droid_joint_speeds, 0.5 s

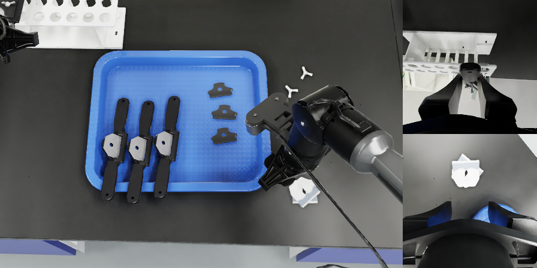R joints 32 96 -61 3 64 -9, 235 -154 59, -3 0 -100, -63 78 2, 55. L joints 10 100 -69 -19 27 22, 454 350 136, 71 -6 -71, 3 100 -6, 23. Camera -3 0 846, 35 0 -94, 1 -100 0

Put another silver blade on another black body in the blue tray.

[0.01, 0.00, 0.00, -0.01, 0.00, 0.00, 0.35, 0.00, 0.01, -0.01, 0.04, 0.01, -0.05, 1.00]
